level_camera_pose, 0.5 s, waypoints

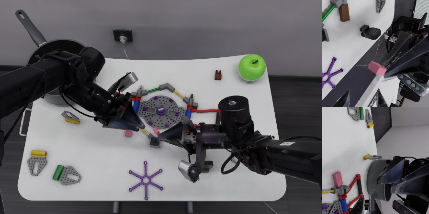R 17 700 247, -93 35 9, -34 -93 15, 5. L -46 695 272, 78 51 -35, 52 -85 -9, 26. Camera 841, 1 91 42, 100 -2 0
R504675312407535509466407515005 L489674318578551465552415491026

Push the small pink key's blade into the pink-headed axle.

R501673309407534512464411473000 L486668315579544458559425532025
